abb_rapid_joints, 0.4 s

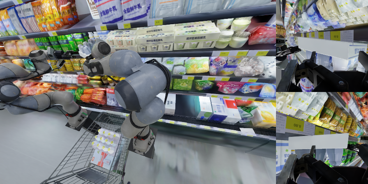R joints 73 -28 -17 -142 8 179 -15, 350 110 40, 42 79 -44, -87 49 4, 88. L joints 13 -48 17 -150 -64 102 93, 377 333 28, 49 -83 -26, 84 53 -13, 88. Camera -230 -561 442, 55 34 -76, 33 -93 -18
T_ROB_R: MoveAbsJ [72.9,-28.5,-17.4,-142.1,8.3,178.8,-15.4], vmax, fine, tool0;
T_ROB_R: g_MoveTo 88.0;
T_ROB_L: MoveAbsJ [13.1,-48.3,17.1,-150.4,-64.4,101.7,93.3], vmax, fine, tool0;
T_ROB_L: g_MoveTo 88.0;

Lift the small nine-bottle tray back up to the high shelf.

T_ROB_R: MoveAbsJ [82.4,-25.8,-26.5,-139.6,9.5,179.6,-21.6], vmax, fine, tool0;
T_ROB_R: g_MoveTo 87.6;
T_ROB_L: MoveAbsJ [12.0,-46.0,18.3,-150.1,-67.7,102.8,96.4], vmax, fine, tool0;
